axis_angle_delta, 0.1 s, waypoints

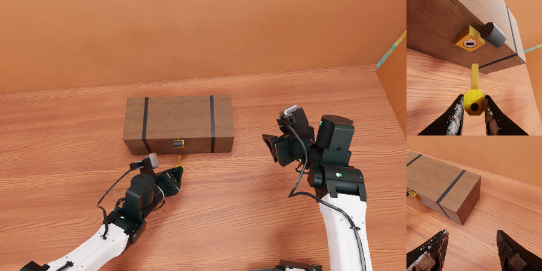R 355 -243 270, 73 35 -59, 41 -91 -3, 50. L 328 30 119, 70 -54 -47, -6 -70 71, 25. Camera 62 -36 909, 43 -3 -90, -9 -100 -1

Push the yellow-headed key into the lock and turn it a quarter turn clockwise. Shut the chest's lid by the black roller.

right position: 0.4 0.0 1.0; rotation: -0.25 -0.94 0.23 2.2; gripper: 5.0
left position: 0.0 0.2 -0.7; rotation: 0.82 0.40 0.41 1.3; gripper: 0.0
